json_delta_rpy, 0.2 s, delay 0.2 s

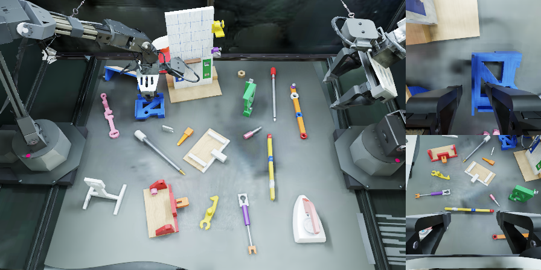R -2 -256 316, 1 59 -81, 100 -1 0, 61. L 215 196 44, -2 4 -100, -99 -12 1, 30. Camera -428 0 810, 54 2 -84, 2 -100 -1

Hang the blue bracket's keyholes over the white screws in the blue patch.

{"left": {"position": {"x": 0.1, "y": 0.9, "z": -0.1}, "rotation": {"roll": -0.1, "pitch": 0.0, "yaw": 0.0}, "grip": 0.00}}
